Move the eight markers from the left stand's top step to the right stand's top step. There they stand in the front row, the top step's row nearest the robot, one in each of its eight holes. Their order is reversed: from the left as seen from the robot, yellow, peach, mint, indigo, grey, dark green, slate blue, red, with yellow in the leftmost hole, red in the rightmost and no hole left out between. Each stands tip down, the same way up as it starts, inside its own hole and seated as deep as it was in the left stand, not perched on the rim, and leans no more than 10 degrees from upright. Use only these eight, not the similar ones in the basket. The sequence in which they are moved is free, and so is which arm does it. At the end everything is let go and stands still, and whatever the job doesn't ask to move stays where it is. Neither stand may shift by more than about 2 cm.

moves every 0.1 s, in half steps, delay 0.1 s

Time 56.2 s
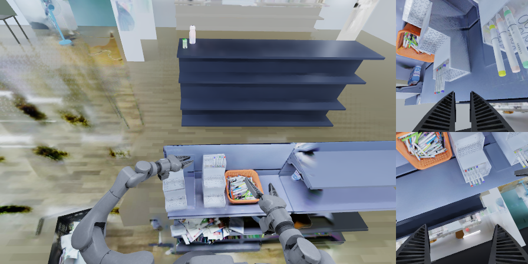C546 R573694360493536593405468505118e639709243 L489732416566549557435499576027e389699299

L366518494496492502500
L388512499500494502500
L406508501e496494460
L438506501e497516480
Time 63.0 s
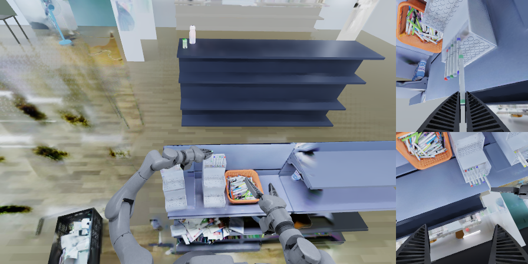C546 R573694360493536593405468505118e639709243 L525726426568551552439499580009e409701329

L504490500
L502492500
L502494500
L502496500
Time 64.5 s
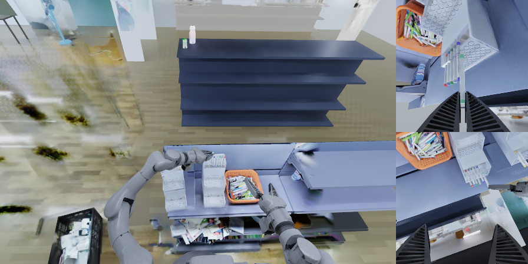C546 R573694360493536593405468505118e639709243 L526730427567552553440498580008e409700329

L498556498
L498548498
L498540498
L500530498
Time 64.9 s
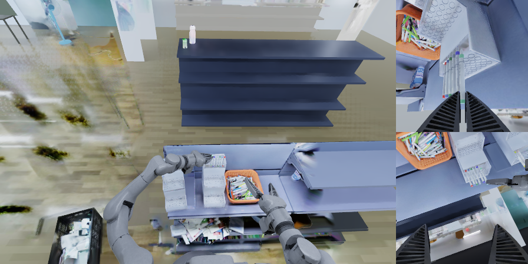C546 R573694360493536593405468505118e639709243 L526738427567552553439498579008e408703328

L500522498
L500514498
L500510498
L500508498
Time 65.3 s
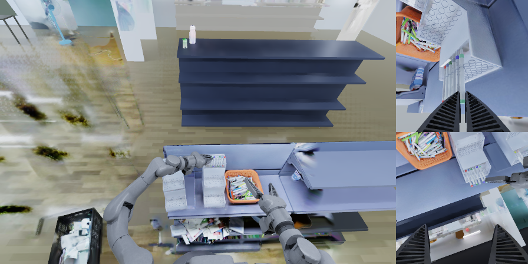C546 R573694360493536593405468505118e639709243 L526741427567552553439498579008e408704327

L500506498
L500504498
hold
hold
hold
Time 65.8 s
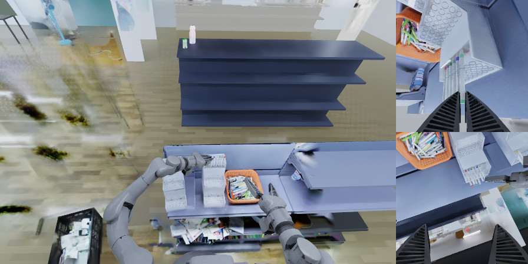C546 R573694360493536593405468505118e639709243 L526742427567552553440497580008e408705327

hold
L498500500500500500521
L498500500500500500521
L490492492500500500514
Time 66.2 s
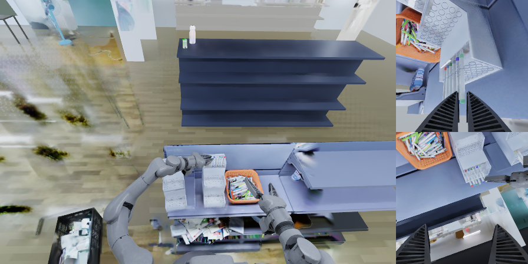C546 R573694360493536593405468505118e639709243 L526742427567553553440497580020e408704327

L483484485
L455474474
L432470465
L397478467500496500500
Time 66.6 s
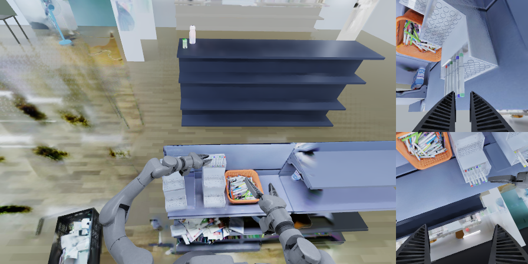C546 R573694360493536593405468505118e639709243 L521737423567552553440497580027e403703322

L375490472498492500500
L357496477498488498500
L349496479498488496500
L349504485498490496500
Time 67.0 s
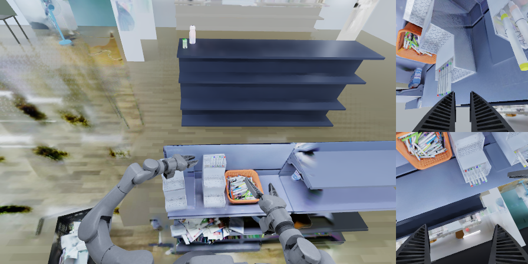C546 R573694360493536593405468505118e639709243 L497733418565551556436498577027e392698306

L354508489498490498500e471480402
L374508498500492500500e483492429
L398528495496494500500
L432522499
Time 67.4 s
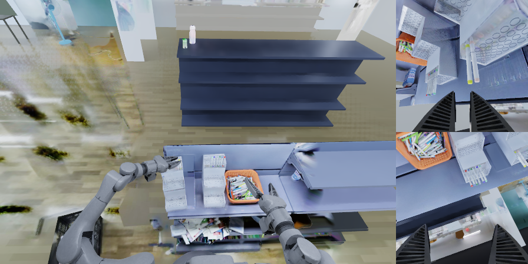C546 R573694360493536593405468505118e639709243 L472733415564550559433499574027e386694288

L452508504
L478500505e500514498
L488496505e500518502
L498512498
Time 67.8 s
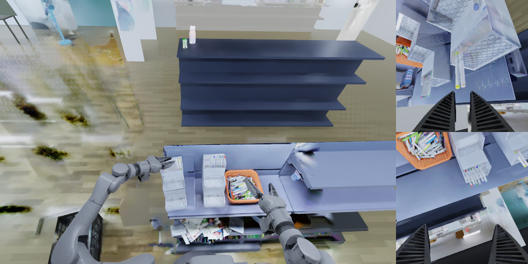C546 R573694360493536593405468505118e639709243 L464733416563549560432498573027e385693285

L498508498
L496500502
L496498502
L496498502
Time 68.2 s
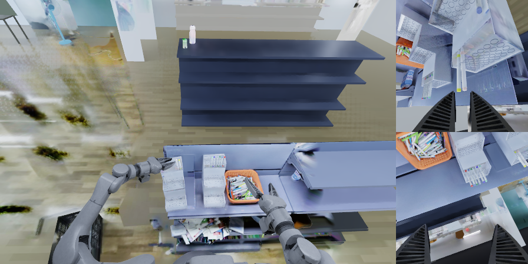C546 R573694360493536593405468505118e639709243 L464735415563550559432499573027e385694285

hold
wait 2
L506508506
L511518513
L517530519
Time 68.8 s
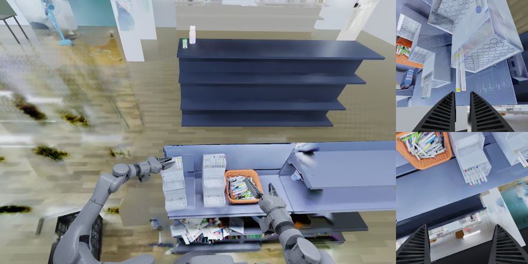C546 R573694360493536593405468505118e639709243 L465736416563550559432499573027e385695286

L521532521e507552530
L519528519e509554528
L524534509
L516526505
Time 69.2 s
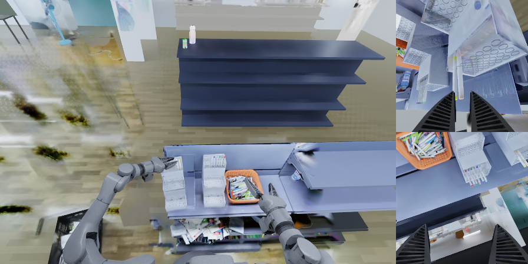C546 R573694360493536593405468505118e639709243 L467740420563550560431498573027e386703290

L510516504
L504508502500500500494
L502504502500500500494
L500502502500500500489e504518504
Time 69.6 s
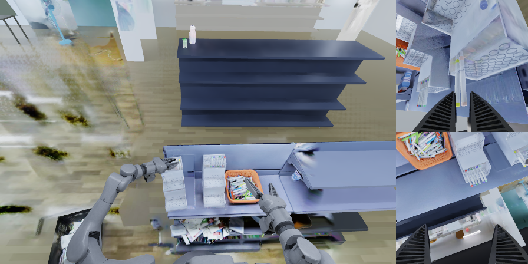C546 R573694360493536593405468505118e639709243 L469743421563550559432499573023e387705292

L500502502500500500494e504520504
L504508496498502500490
L502508496498502500493
hold
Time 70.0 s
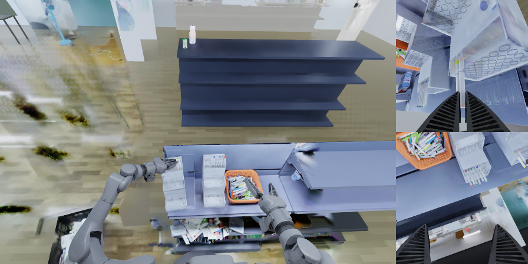C546 R573694360493536593405468505118e639709243 L469744421563550559432500573009e387707292

hold
hold
hold
hold
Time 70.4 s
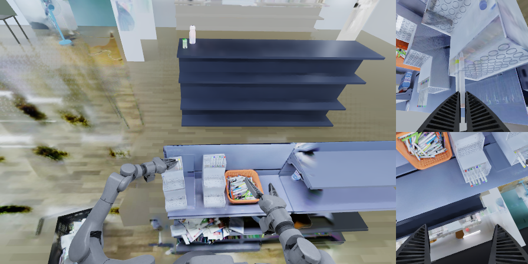C546 R573694360493536593405468505118e639709243 L469743421563550559432499574008e387707292

hold
L500488500
L500476500
L500462500
L502454500
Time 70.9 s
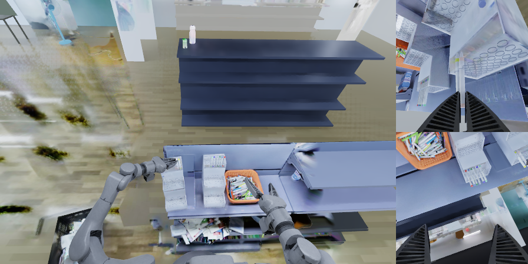C546 R573694360493536593405468505118e639709243 L469741421563550559432499573008e387706293

L502448500
L502444500
L502436496
L506428492
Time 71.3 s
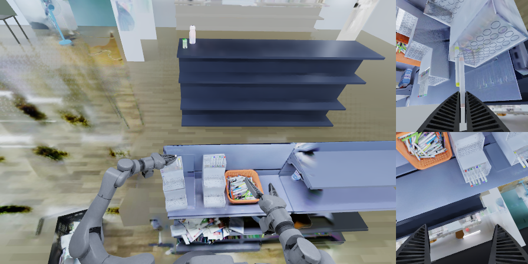C546 R573694360493536593405468505118e639709243 L468731421563550559432499573008e387704294

L509444476
L514464461
L526490461
L541508470
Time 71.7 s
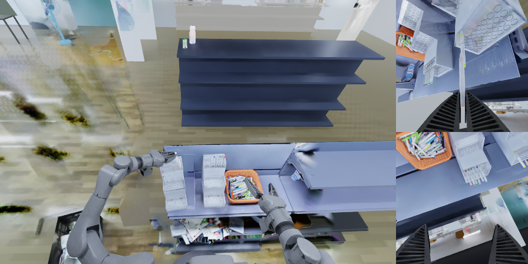C546 R573694360493536593405468505118e639709243 L470721417563549560432499573008e387701295

L575510490498506500500
L600506505498508500500e521504559
L629494514500512500500e534500582
L639482523504512500500
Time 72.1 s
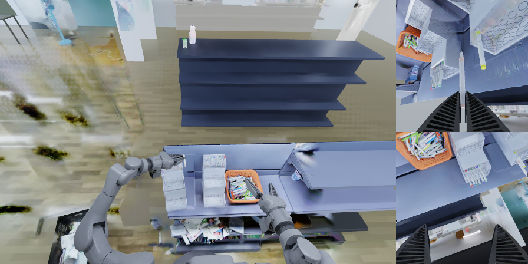C546 R573694360493536593405468505118e639709243 L485725416565551557434500575008e391704302

L643484525504512498500
L639492527502510498500
L611498529502506498500e551482569
L589500530e542472552
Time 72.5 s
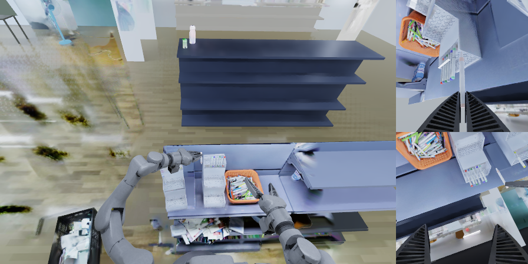C546 R573694360493536593405468505118e639709243 L511726421568551553439500579008e401705319

L553486529
L535488520
L517494511
L508496504e502486504
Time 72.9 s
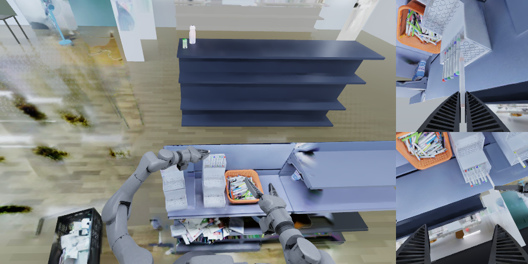C546 R573694360493536593405468505118e639709243 L521726426569550552440500580008e406702326

L502496502e498486500
L500492502
L502494500
L502496498
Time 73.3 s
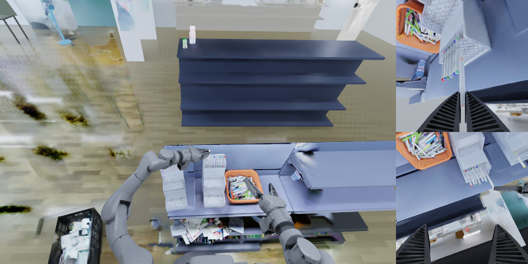C546 R573694360493536593405468505118e639709243 L521726426569550553439499580008e406701326

L502496498
hold
hold
hold
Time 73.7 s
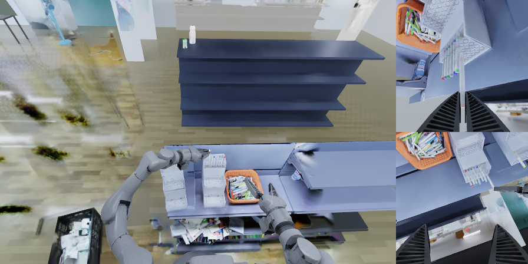C546 R573694360493536593405468505118e639709243 L521725426569550553439499580008e406701326

hold
L502506498500500504500
L504512498500500506500
L504524496
L500532498e496494498
L498544500e492500494
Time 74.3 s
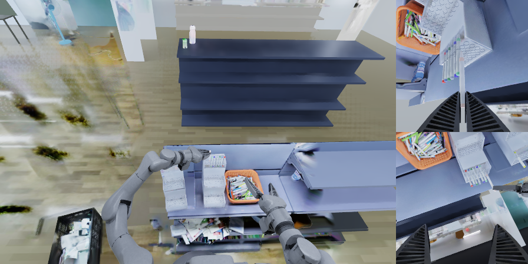C546 R573694360493536593405468505118e639709243 L522728426568551552440498580008e407701326

L496540502
L498546500
L500554498
L500546498
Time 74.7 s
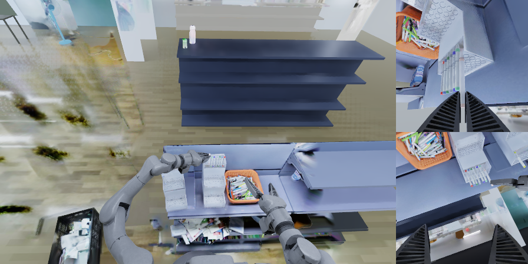C546 R573694360493536593405468505118e639709243 L521736426568551553439498579008e405702325

L500540498
L500528498
L500518498
L500510498
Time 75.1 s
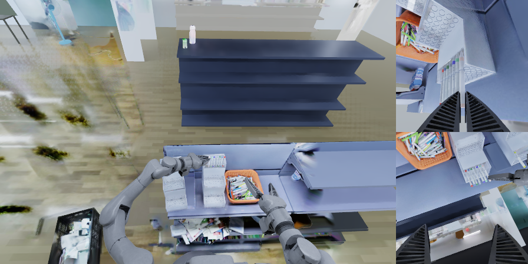C546 R573694360493536593405468505118e639709243 L521742426568551553439498579008e405705324

L500506498
L500504498
hold
hold
hold
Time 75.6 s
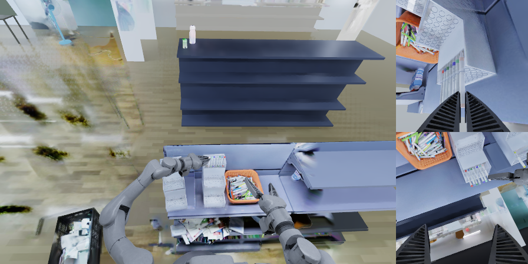C546 R573694360493536593405468505118e639709243 L521743426568551553439498579008e405706324

hold
hold
hold
L500500500500500502521
L500500500500500502521
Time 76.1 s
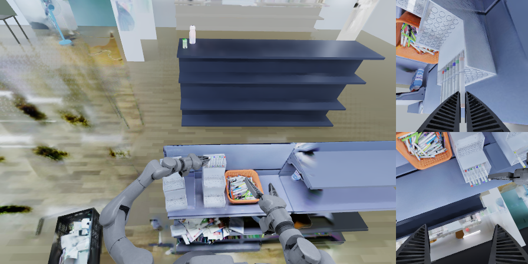C546 R573694360493536593405468505118e639709243 L521743426568551553439498580011e405706324

L492494494500500502514
L483488489
L461474478
L444466467
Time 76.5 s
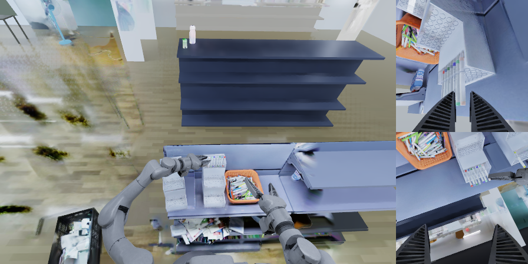C546 R573694360493536593405468505118e639709243 L519741424567552553440497580026e403704321

L414474466498496498500
L393484471498492498500
L375490478498490498500
L367488480498488498500
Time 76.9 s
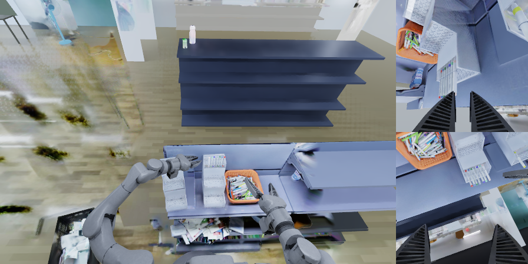C546 R573694360493536593405468505118e639709243 L502735419566551555437498578026e393700309

L369494486498488498500e462482408
L376500490500490498500e474488419
L400520493496494500500
L414522500
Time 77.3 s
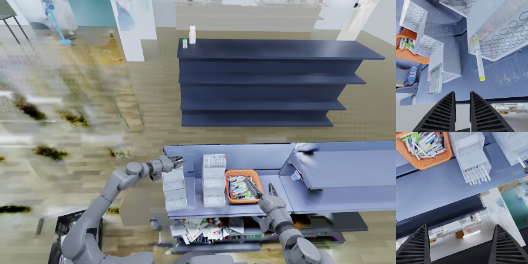C546 R573694360493536593405468505118e639709243 L479732416564549559433499574026e386696292

L442506505
L462500506e499512488
L482498505e500518496
L494516498
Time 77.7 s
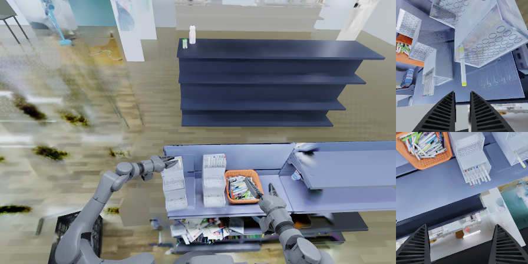C546 R573694360493536593405468505118e639709243 L469733417563550560432498573026e385694288

L498510498
L496504500
hold
hold
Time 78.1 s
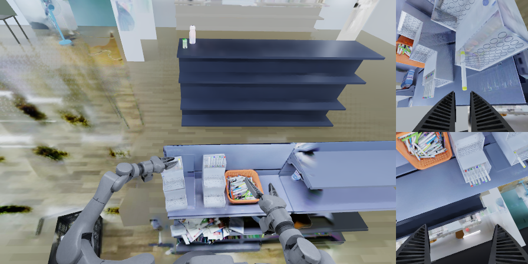C546 R573694360493536593405468505118e639709243 L468734416563550559432499573026e386696288

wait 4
L506510506
L511518513
L517530521
L519530525e509546526
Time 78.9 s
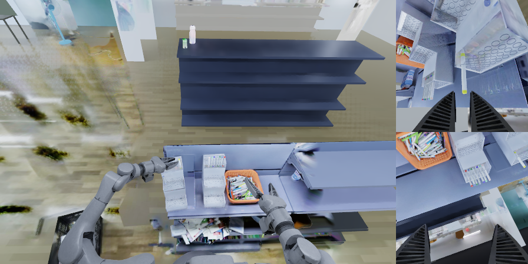C546 R573694360493536593405468505118e639709243 L469737417563551559432500573026e386698289

L519526521e509546524
L521530511
L514522507
L508514506
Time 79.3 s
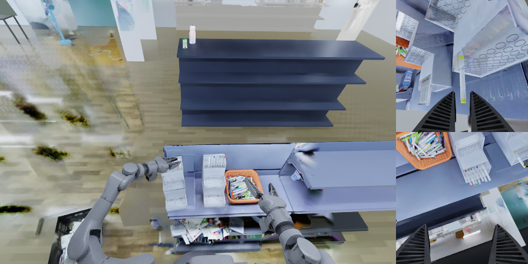C546 R573694360493536593405468505118e639709243 L473742421563550559432500573026e387704294

L502506506502500500495
L502502506502500500495
L502500504502500500489e502514502
L502498502500500500493e502514502
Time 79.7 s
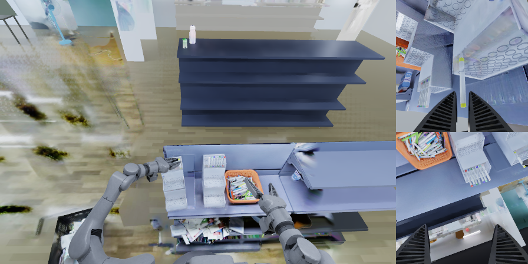C546 R573694360493536593405468505118e639709243 L473743422563550559432499573020e388705294

L502504498498500500489
L500502500500500500493
hold
hold
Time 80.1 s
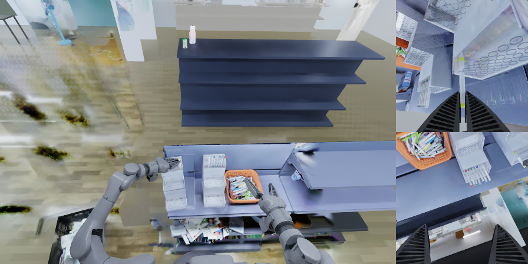C546 R573694360493536593405468505118e639709243 L473743422563550559432500573008e388707295

hold
hold
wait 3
L500488500
L500476500
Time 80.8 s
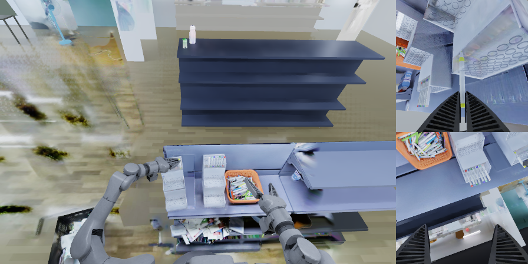C546 R573694360493536593405468505118e639709243 L473743422563550559432499573008e388707295

L502460500
L502452500
L502446500
L502444500
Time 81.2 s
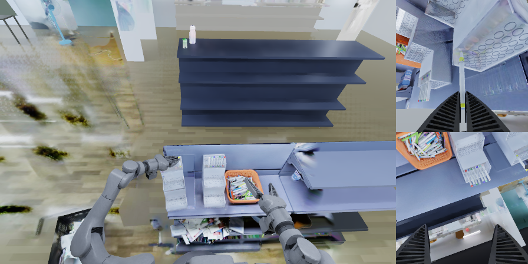C546 R573694360493536593405468505118e639709243 L473737422563551559432499573008e388705296

L506434498
L510428498
L534446500
L554468499
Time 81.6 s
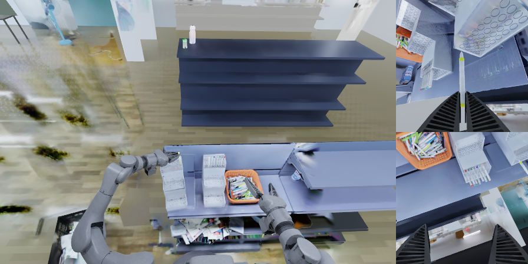C546 R573694360493536593405468505118e639709243 L474725422563550560432499573008e389702300

L594488493500508500500
L625498490500512500500e529500561
L643498493500514498500e539496570
L638488501502514498500
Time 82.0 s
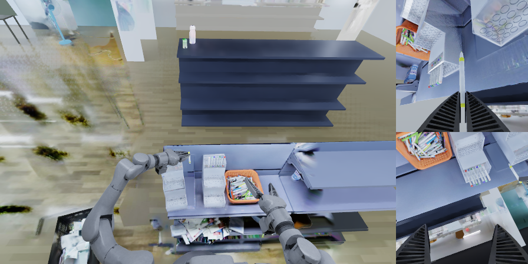C546 R573694360493536593405468505118e639709243 L492725421565551556435500576008e394703310

L620488512502512498500
L595498521502508498500
L557500523e526482535
L537498518e515476521
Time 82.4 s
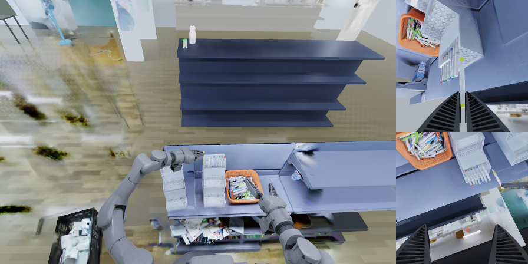C546 R573694360493536593405468505118e639709243 L513726424569551552440500580008e402704321

L513488515
L506490506
L504496500
L502496500
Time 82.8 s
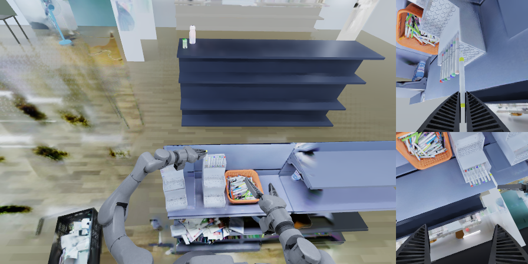C546 R573694360493536593405468505118e639709243 L516725426569550553440499580008e404701323

L502496500
L502496500
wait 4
L502506500500500504500
L504512500498500508500
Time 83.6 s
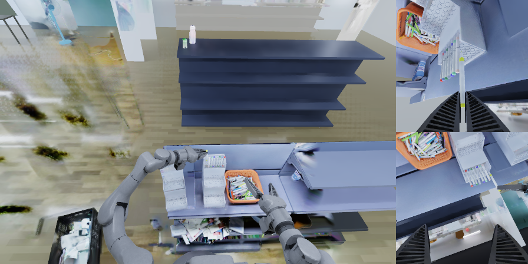C546 R573694360493536593405468505118e639709243 L516725426569550552440499580008e404701324

L504522498498500506500
L502528500
L498544500e490498492
L498550500e488500489
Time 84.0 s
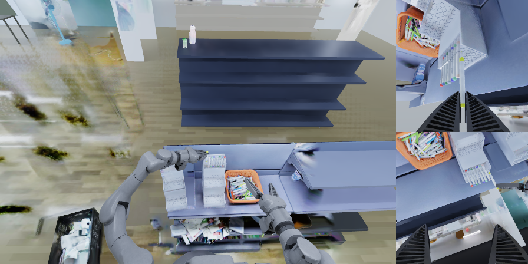C546 R573694360493536593405468505118e639709243 L517728426568552552440499580008e405701325

L496540502
L500544500
L500546498
L500540496
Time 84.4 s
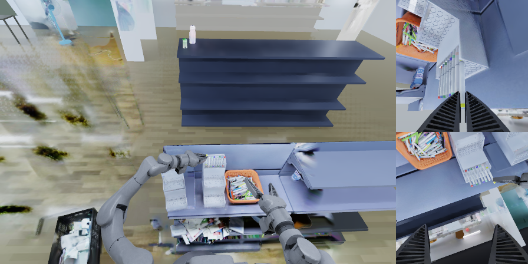C546 R573694360493536593405468505118e639709243 L517738426568552552440498580008e403703323

L500528496
L500518496
L500508498
L502506498
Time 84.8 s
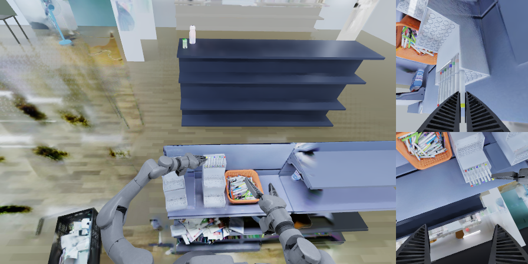C546 R573694360493536593405468505118e639709243 L517743426568552552440499580008e403705322

L502504498
hold
hold
hold
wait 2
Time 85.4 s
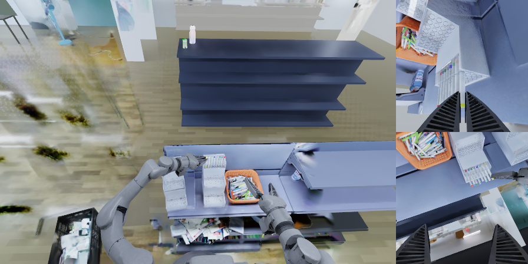C546 R573694360493536593405468505118e639709243 L517743426567552552440498580008e403705322

hold
hold
L500500500500500502521
L498500500500500502521
L488496493500500502514
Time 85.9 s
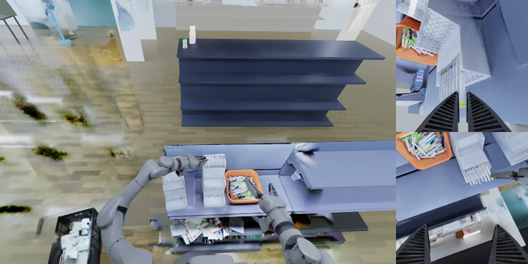C546 R573694360493536593405468505118e639709243 L517743426568552552440498580019e403705322

L481490489
L461474472
L446466455
L430462449500500500523
